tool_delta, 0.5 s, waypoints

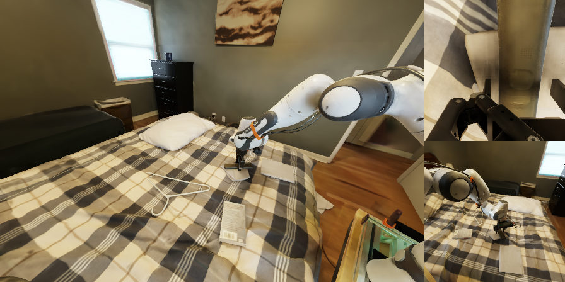R 214 607 698, 0 100 0, 1 0 -100, 72. Camera 641, 3 52 86, 100 -6 0

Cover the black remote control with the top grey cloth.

R531513446506502506472
